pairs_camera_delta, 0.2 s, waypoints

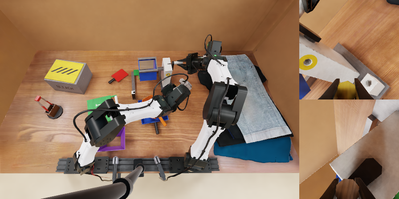R 163 -201 807, -71 -22 67, 7 92 37, 18. L 128 -71 795, 20 -55 81, 68 67 28, 16. Camera 805, 0 -46 -89

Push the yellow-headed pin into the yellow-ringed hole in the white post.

R: position x=+0 y=+0 z=+0 grip=-4 | L: position x=-6 y=+2 z=-25 rotation rx=+8.1 ry=-5.5 rz=+11.9 grip=-16
